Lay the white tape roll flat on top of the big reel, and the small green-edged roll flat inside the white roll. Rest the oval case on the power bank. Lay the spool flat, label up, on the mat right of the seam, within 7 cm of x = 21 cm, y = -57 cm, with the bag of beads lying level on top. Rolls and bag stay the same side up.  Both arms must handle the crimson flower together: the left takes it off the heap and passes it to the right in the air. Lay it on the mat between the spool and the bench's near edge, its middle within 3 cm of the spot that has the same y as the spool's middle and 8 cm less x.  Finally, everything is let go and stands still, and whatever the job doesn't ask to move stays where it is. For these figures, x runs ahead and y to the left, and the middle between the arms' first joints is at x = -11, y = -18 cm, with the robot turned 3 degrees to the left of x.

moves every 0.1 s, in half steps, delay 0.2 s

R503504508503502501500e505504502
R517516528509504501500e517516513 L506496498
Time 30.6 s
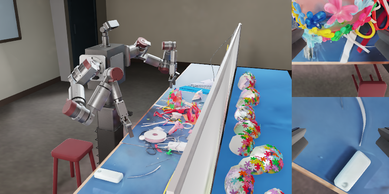C520 R479678578529595488529479407083e428634550 L557680797498600499464499407082e548632844

R532532558516508503500e535532525 L506496498
R541546587522512507500e554542542 L504496499
R549554614525514510500e568550558 L503496497
R547560632524514513500e573552571 L503498497
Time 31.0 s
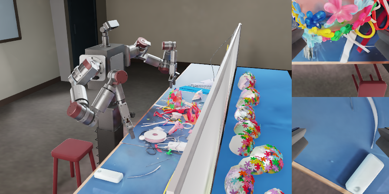C520 R483685588524597496523490403083e434640555 L557680797498600499464499407082e548632844

R543564646520512514500e578550584
R535564651514512514500e578542595
R526560650507510514500e576534602
R521554644502508512500e571524606
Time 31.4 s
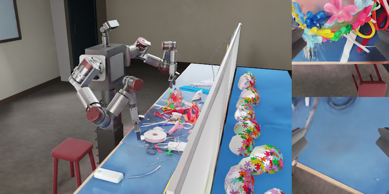C520 R491700621511599507509507401083e451650574 L557680797498600499464499407082e548632844

R513546627496506506500e558514600
R509540610491504503500e550508595
R507530589491500499500e539502582
R507520566492500496500e527498561
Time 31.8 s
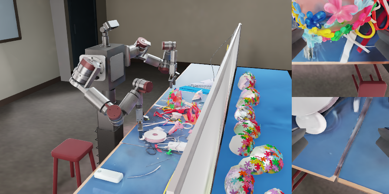C520 R492710642505600503502503400083e461653590 L557680797499600499464499407082e548632844

R505510537e515498535
R506502515e507498512
R506498504
R507498502
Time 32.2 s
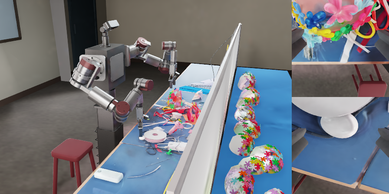C520 R492713651506600500503500400083e465653600 L557680797499600499464499407082e548632844

R506498500
R506498500
R504498500
hold
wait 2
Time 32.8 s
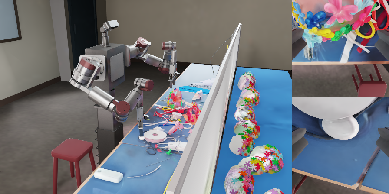C520 R493713651506600500502500400083e464654600 L557680797499600499464499407082e548632844

R506522504e489512504
R508566505e465534509
R503578501e458538507
R496544500e476522505
R496510501
hold
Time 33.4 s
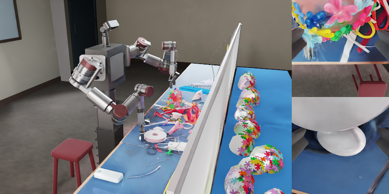C520 R494724651506600500502500400083e460658601 L557680797499600499464499407082e548632844

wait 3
R499502498
hold
R500504500
R500506500
R499506498
R499506498
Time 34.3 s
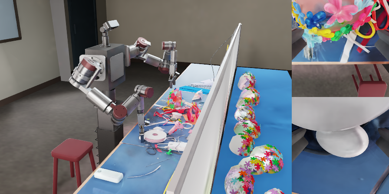C520 R495724652507600500502500400083e459659601 L557680797499600499464499407082e548632844

R500506500e495506508
R500506500e493506511
R498504501
R500500500
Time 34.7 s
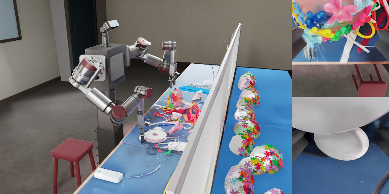C520 R495725651507600500502500400083e458660601 L557680797499600499464499407082e548632844

hold
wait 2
R500488500
R500474500
R500482500500500500460
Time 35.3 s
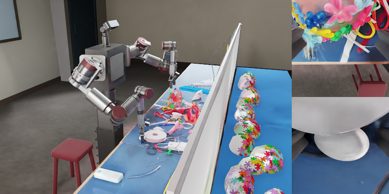C520 R494725651506600500502500400083e458660602 L557680797499600499464499407082e548632844

R503492501500500500460
R501498502500500500466
R500500500500500500484
R500500500500500500484
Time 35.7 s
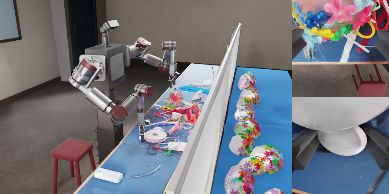C520 R495722652507600500502500400055e459659602 L557680797499600499464499407082e548632844

R500500500500500500484
R489496498
R480492497
R482492498
R491450499
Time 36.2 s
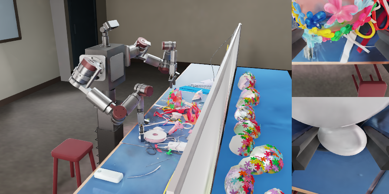C520 R493721652507600500503500400055e460659602 L557680797499600499464499407082e548632844

R497406499
R507434502
R505480502
hold
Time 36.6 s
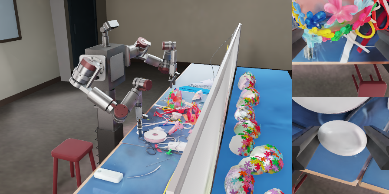C520 R492709651507600500502500400055e463656604 L557680797499600499464499407082e548632844

hold
R511496500501502497490e501500502
R543488501504506494490e507496506
R583478499505510492490e513490512
R616468491506516487490e518484521
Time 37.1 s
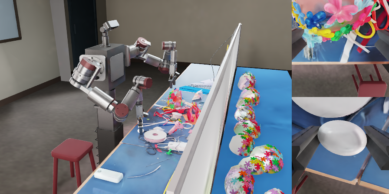C520 R495709651508600501500501400055e465655605 L557680797499600499464499407082e548632844

R637460479507518485490e522478526
R639462461506518487490e525474527
R627470445504518492490e526470529
R610480434501514497490e526468531
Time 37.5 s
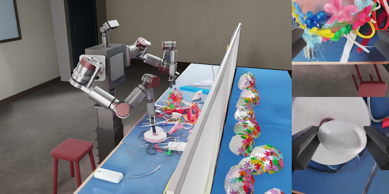C520 R525701645518598504488506401055e469650610 L557680797499600499464499407082e548632844

R584494433499508503490e526466531
R559508434496504508490e524466530
R533520445495498510490e520468527
R513524459494494513490e517470522
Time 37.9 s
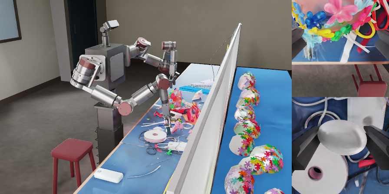C520 R541701632516599502484504401055e473645615 L557680797499600499464499407082e548632844

R500526472497492514490e515474518
R498520482498490511490e511480513
R495510493498494507490e505490509
Re501498504
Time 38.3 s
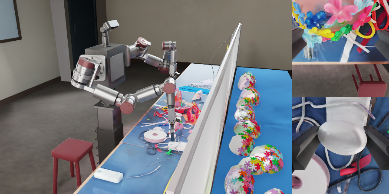C520 R541706624506600499490500400055e476639619 L557680797499600499464499407082e548632844

hold
hold
hold
hold
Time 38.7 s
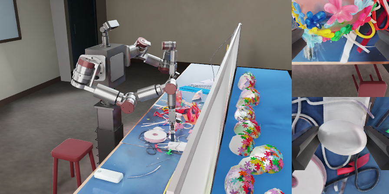C520 R541706624506600499491500400055e477639620 L557680797499600499464499407082e548632844

R500512500
R500524500
R498530501
R496530501
R497524503
R499518503
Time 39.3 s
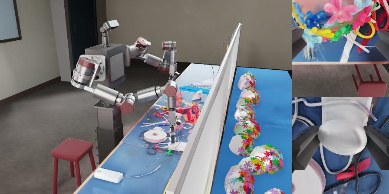C520 R542711624506600499491500400055e476640620 L557680797499600499464499407082e548632844

R498514501
R498508501500500500529
R498504501500500500529
R500502500500500500523
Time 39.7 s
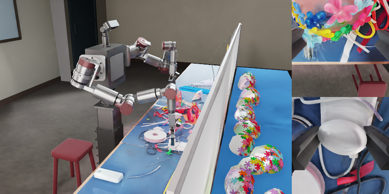C520 R541714625506600499491500400059e475641620 L557680797499600499464499407082e548632844

R500502500500500500506
hold
hold
hold
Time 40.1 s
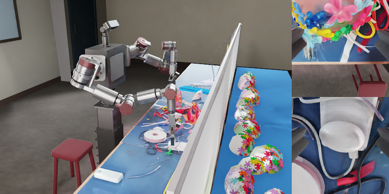C520 R541713625506600499491500400082e476640620 L557680797499600499464499407082e548632844

R500452500
R500406500
R502434499
R504480499
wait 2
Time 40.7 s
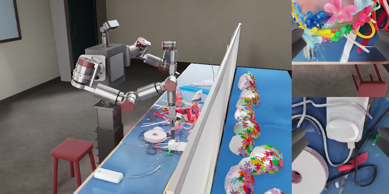C520 R542702625507600499491500400082e478637620 L557680797499600499464499407082e550631841

L510464469501484502500
L517430436500468506500
L523414417500468504500e554418422
L524410416499468503500e545404432
L517444453498482501500
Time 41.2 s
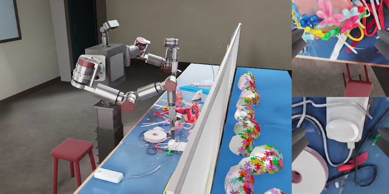C520 R542702625507600499491500400082e478637620 L560667786495600501486500401082e555624833

L505480485
hold
hold
hold
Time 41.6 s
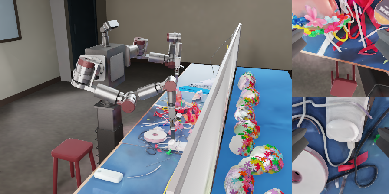C520 R542702625507600499491500400082e478637620 L562662781495600499491499400082e559616827

L500508487499496503500e500504496
L500530455497482510500e498514484
L502560418495464517500e496526467
L506592395496452518500e492538454
L514622388500444517500e486548445
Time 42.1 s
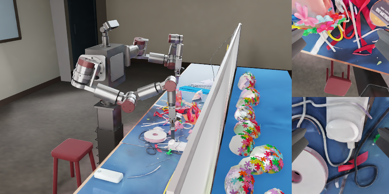C520 R542702625507600499491500400082e478637620 L563670769488599495511496401082e558620822

L520640399505442513500e481552443
L525650418507446508500e477552444
L524640444510454503500e476546453
L520618467510464498500e477538462
